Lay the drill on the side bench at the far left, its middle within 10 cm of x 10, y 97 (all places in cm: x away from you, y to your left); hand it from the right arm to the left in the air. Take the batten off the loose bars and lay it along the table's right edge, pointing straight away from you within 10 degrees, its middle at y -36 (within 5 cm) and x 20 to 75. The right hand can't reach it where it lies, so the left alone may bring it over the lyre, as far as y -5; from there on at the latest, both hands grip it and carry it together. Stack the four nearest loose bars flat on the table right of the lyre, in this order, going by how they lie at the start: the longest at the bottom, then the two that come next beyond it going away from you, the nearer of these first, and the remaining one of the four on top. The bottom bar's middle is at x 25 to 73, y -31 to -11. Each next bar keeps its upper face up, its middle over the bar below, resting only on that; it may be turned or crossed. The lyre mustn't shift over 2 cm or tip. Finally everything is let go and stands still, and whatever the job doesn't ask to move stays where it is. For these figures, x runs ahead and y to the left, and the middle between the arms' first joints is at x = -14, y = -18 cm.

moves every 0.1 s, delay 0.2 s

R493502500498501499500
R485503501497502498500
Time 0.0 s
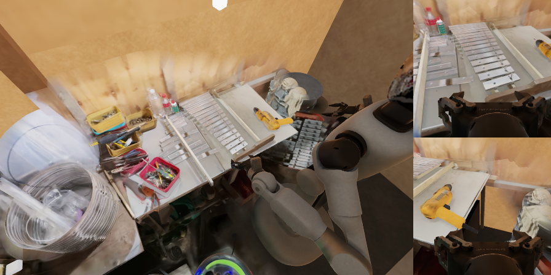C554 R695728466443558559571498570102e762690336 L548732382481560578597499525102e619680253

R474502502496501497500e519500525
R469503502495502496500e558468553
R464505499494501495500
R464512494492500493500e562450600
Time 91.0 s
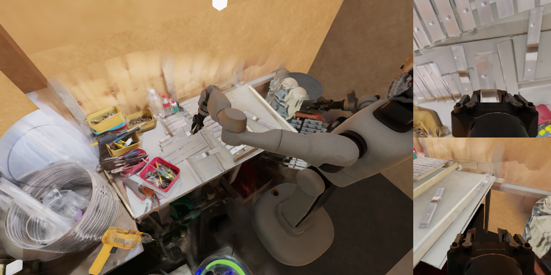C554 R681733480439558555566499575045e785622419 L482739431461592493531506405035e528636355

L536502512500510500490
L537501513500511500490
L536501513500511500490
L536501512500511500490
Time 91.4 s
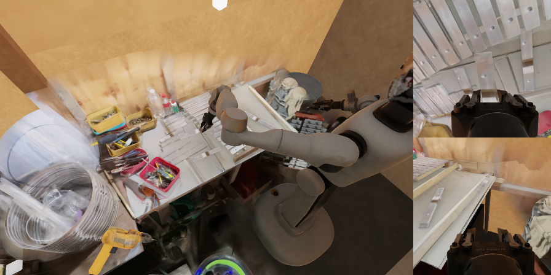C554 R681733480439558555566499575045e785622419 L496739435461592498518505402035e528634354

L536501512500510500490
L536501512500510500490
L537501512500511500490
L536501512500511499490
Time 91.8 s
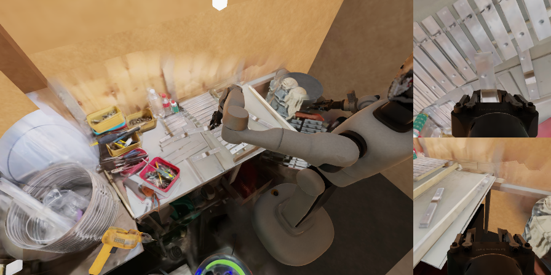C554 R681733480439558555566499575045e785622419 L510739439460592503504505400035e528633356

L536501512500511499490
L535501513500510500490
L536501513500510500490
L536501512500511500490
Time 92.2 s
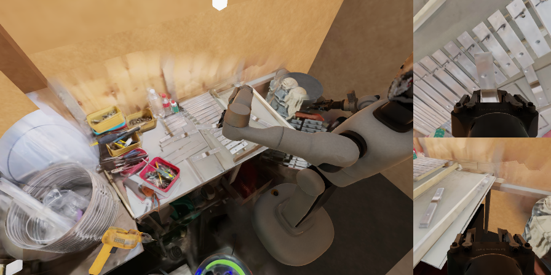C554 R681733480439558555566499575045e785622419 L524739444462592509489505401035e529633359

L536501511501511500490
L537501512501510500490
L536501512500510500490e508495516
L536501512500511499490
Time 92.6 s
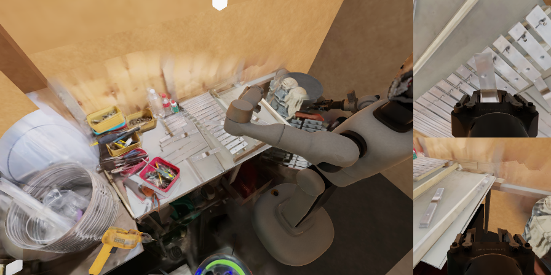C554 R681733480439558555566499575045e785622419 L538740448463592515475505403035e531632364

L535501511500510499490
L535501511500510500490
L536501512500511500490
L536502511500510500490
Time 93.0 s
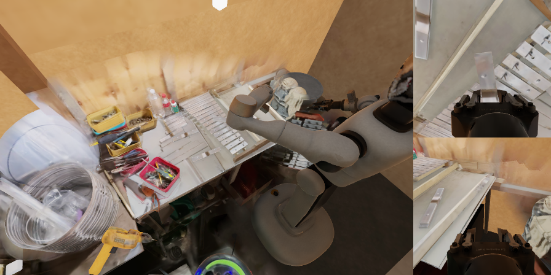C554 R681733480439558555566499575045e785622419 L554739454466592520460506408035e535631371

L536502511500510500490
L537501511500510499490
L536501511500510499490
L536501511500511500490
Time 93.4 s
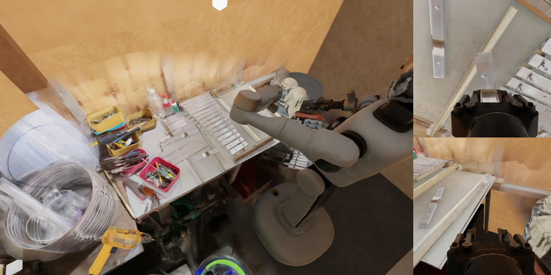C554 R681733480439558555566499575045e785622419 L566740457468592524449505414035e539631377

L536502511500511500490
L536502511500510499490
L535503511500510499490
L535503512500509500490
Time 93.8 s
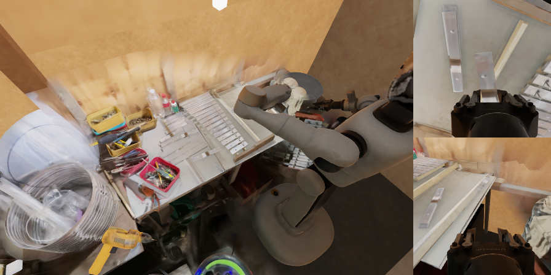C554 R681733480439558555566499575045e785622419 L580740462472592529437505422035e544631384

L532508512500508500490
L530512513500507500490
L525519513500504500490
L524523513500503500490
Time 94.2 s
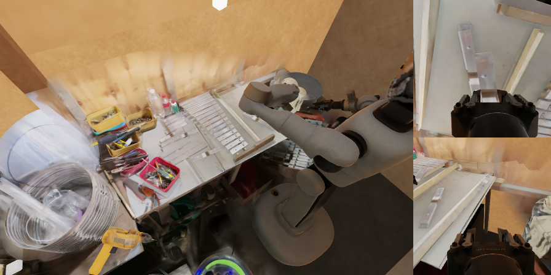C554 R681733480439558555566499575045e785622419 L594742466476592532428505431035e550633391

L518527510
L514527509500501500490e511528509
L507519505e504523503
L504517501
